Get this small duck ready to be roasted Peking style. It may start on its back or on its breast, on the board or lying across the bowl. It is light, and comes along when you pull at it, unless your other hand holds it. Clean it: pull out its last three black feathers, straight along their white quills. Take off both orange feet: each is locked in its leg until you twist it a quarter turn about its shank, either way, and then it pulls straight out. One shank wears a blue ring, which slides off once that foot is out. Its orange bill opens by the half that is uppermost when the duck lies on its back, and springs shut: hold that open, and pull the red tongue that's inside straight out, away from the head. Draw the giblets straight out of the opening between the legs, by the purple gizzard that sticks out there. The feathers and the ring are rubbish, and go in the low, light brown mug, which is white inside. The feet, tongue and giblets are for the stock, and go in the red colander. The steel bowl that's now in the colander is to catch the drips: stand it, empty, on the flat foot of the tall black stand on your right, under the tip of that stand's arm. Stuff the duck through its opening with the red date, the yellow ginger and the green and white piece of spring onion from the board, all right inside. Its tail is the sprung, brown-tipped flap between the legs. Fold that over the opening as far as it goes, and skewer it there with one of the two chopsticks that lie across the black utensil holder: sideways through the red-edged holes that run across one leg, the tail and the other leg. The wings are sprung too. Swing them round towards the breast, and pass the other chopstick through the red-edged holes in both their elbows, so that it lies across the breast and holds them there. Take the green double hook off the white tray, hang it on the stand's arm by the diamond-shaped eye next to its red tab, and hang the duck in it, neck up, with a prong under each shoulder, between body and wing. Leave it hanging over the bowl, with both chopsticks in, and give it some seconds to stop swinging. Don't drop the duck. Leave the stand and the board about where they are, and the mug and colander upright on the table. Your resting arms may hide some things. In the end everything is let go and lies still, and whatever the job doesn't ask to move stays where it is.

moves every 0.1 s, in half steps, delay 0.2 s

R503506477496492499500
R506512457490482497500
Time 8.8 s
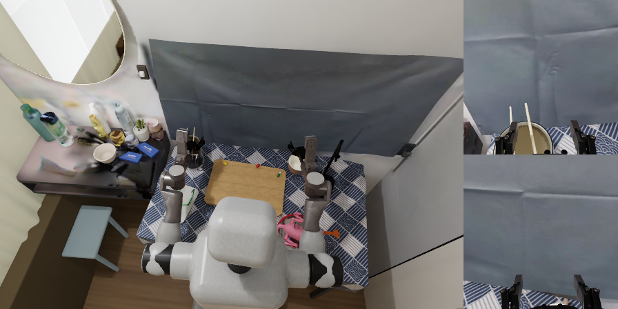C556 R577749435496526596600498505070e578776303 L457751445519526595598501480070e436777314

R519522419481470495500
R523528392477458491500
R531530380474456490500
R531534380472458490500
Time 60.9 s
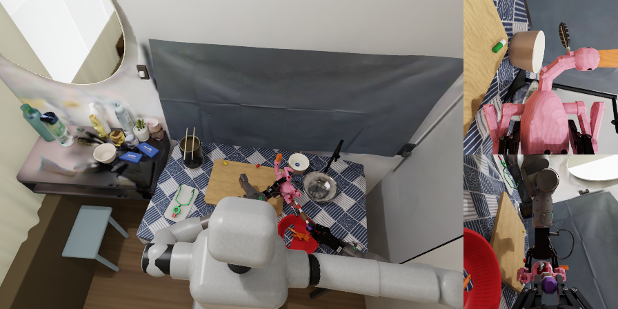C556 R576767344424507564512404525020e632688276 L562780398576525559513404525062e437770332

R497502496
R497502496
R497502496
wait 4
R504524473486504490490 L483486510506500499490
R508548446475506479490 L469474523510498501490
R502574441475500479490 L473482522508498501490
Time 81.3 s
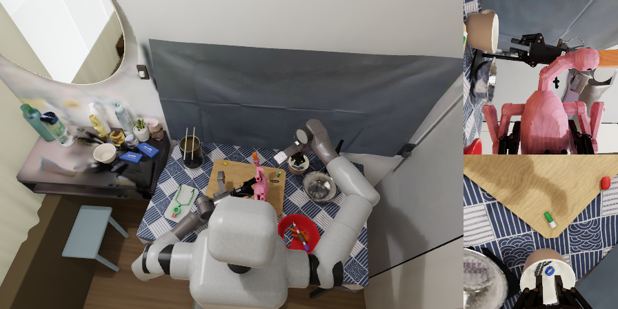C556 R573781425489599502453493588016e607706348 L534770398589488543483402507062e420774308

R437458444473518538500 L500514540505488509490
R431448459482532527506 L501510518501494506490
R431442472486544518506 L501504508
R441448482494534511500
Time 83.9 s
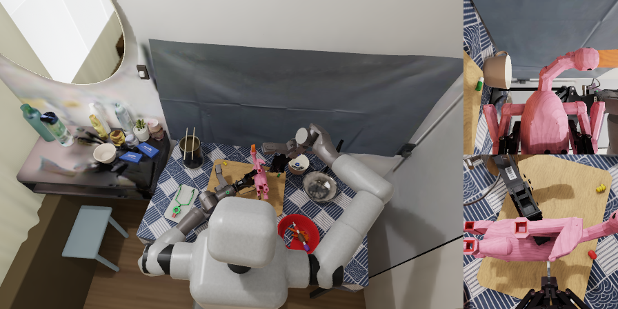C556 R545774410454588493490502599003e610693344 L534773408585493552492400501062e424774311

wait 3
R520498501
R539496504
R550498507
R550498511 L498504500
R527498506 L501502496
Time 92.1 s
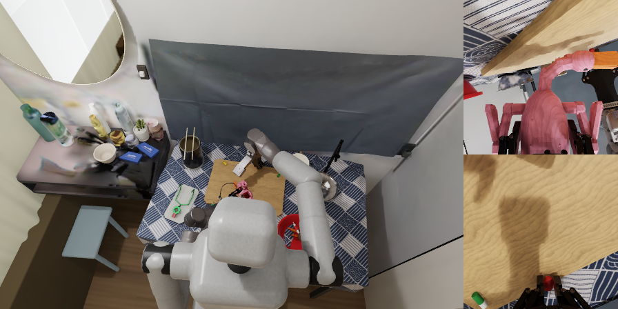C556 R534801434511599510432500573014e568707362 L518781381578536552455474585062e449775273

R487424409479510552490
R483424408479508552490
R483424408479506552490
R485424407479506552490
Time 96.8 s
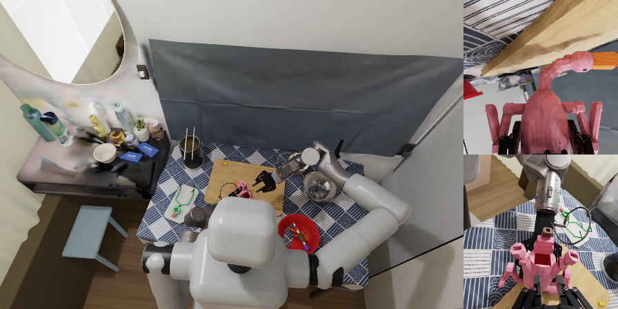C556 R526759383427565481445459573021e622702332 L518781381578536552455474586062e449775273

R514530569554480484500
R508532568552478482500
R495538563550474481500
R485540561548472481500
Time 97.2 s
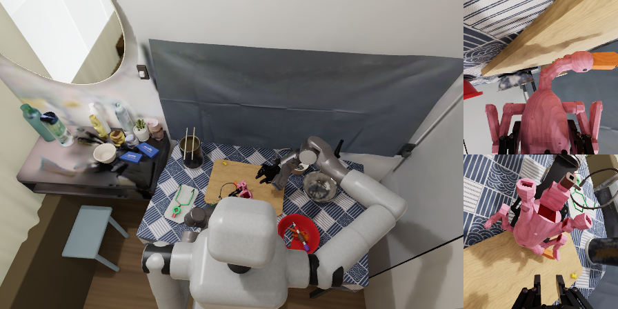C556 R530766398439579501429444543021e619701336 L518781381578536552455474586062e449775273

R470542559544468482509
R460544558544466482509
R446546558542464480507e448534548
R437548556537464478500e437534552
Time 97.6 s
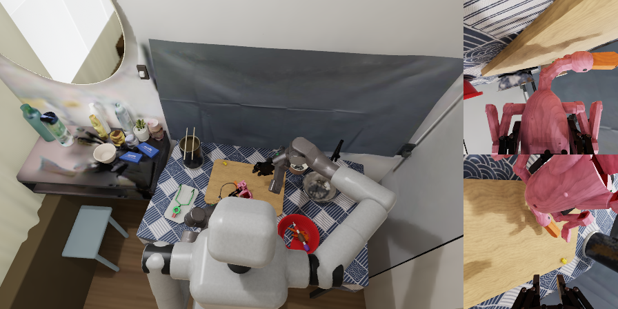C556 R526775411449584517415448505028e612704343 L518781381578536552455474586062e449775273

R425550555535462479500
R423552554535460477500
R423554552535460475500
R423556552535460475500
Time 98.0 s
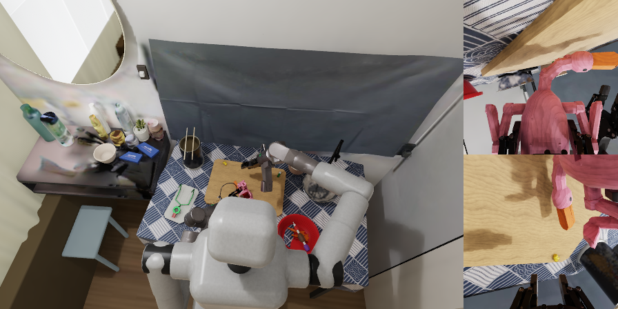C556 R513784424458586529411467468029e599709353 L518781381578536552455474586062e449775273

R430550546531466477500
R438548543529470480500
R456534531520478485500
R474524516511486490500
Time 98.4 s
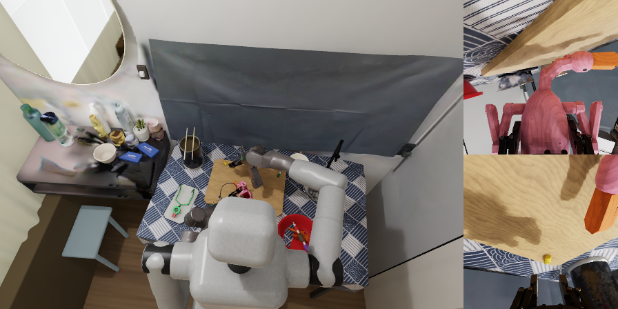C556 R499794435463584541420494440029e583711360 L518781381578536552455474586062e449775273

R492510511505494495500
R498506502
hold
hold
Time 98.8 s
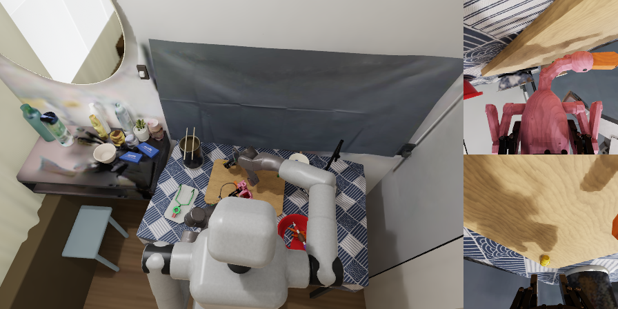C556 R496796437464583543424500435029e576712361 L518781381578536552455474586062e449775273

R499516504
R495528507
R492540511
R488544514
R490536512
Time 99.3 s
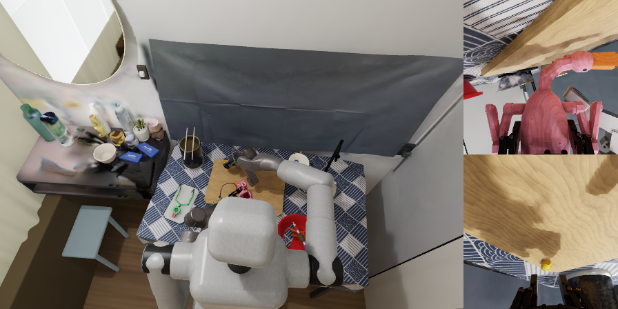C556 R495800438464583543424500435029e573714361 L518781381578536552455474586062e449775273

R491526509
R495514507
R498506502
R500502500498502500471
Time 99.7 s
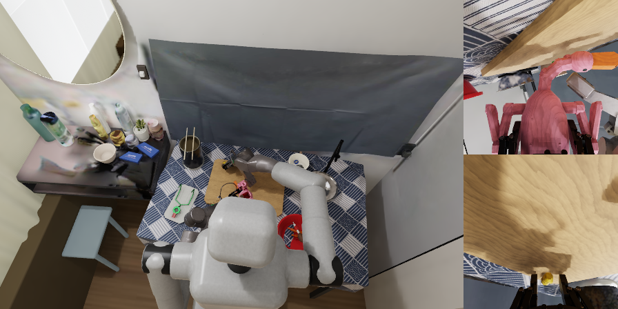C556 R493806440464583542424500435029e569718362 L518781381578536552455474586062e449775273

R500502500498502500471
R500502500500500502482e504514497
R498504500500500502488e506514497
R500504498498502502488
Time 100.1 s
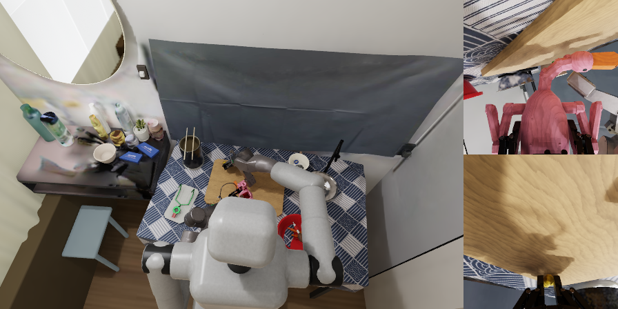C556 R493806441465583543424501435013e568718362 L518781381578536552455474586062e449775273

R497504496498500500488
R505470491494504503490
R510436484491506505490
R532424471476518514490
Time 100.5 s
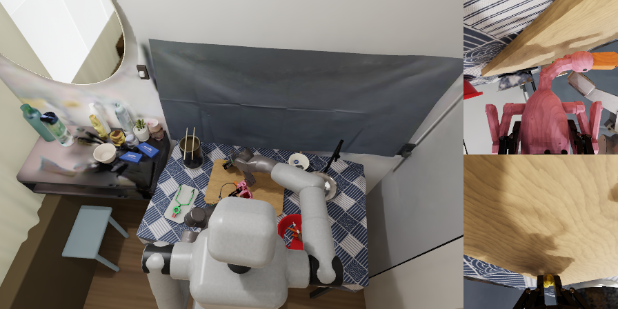C556 R493805439465584541423499436013e571718361 L518781381578536552455474586062e449775273

R553434450461528522490
R566442442455532527490
R566444440455532527490
R566444440455532525490
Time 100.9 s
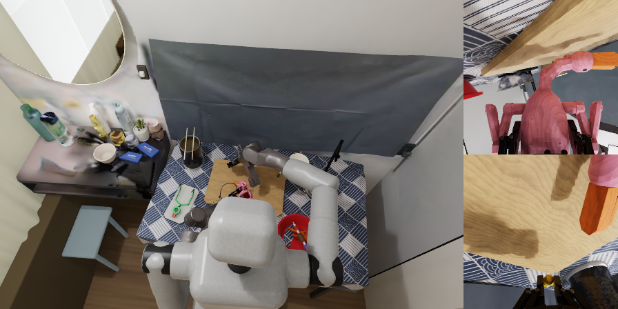C556 R504792428458588523415470457013e586714358 L518781381578536552455474586062e449775273

R566444440455532525490
R568444442457532524490
R570446441457532524490
R564448438455532523490
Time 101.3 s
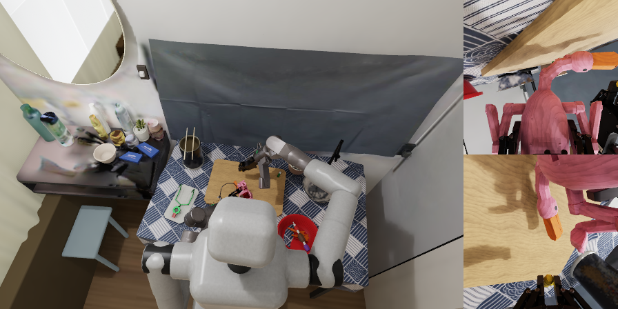C556 R515782416447585507415448487013e600712352 L518781381578536552455474586062e449775273

R558450437453532521490
R543448437452530517490
R535450436452530515490
R519448435451530511490
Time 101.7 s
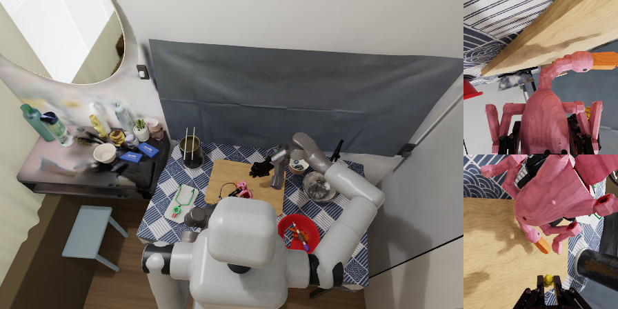C556 R525772402434575492426438527013e612707344 L518781381578536552455474586062e449775273

R511448434449528509490
R494444430447526510490e529494465
R488446431447526508490e527498466
R483450436452522507490
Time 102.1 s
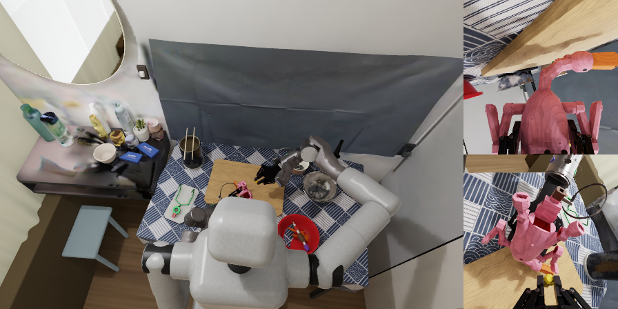C556 R527762388426564480441451564013e619703337 L518781381578536552455474586062e449775273

R484456442456520506490
R490468459470514504490
R496480474482508503490
R498488488492504501490
